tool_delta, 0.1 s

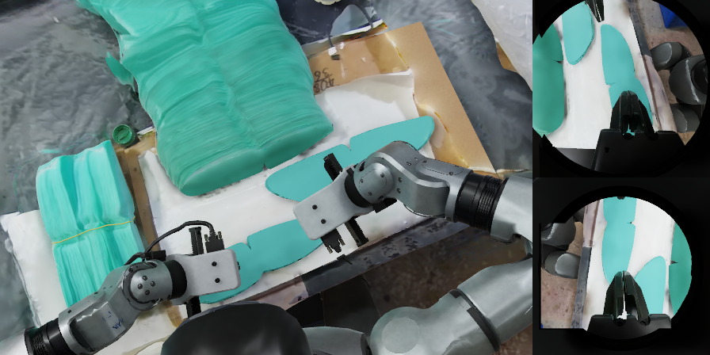R 50 808 41, -47 84 -29, -50 2 87, 0. L -69 816 -30, 64 76 11, 18 -1 -98, 0. Camera 854, -3 99 12, 100 3 0

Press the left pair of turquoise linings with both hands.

R516489526502502495500 L488500499497496504500
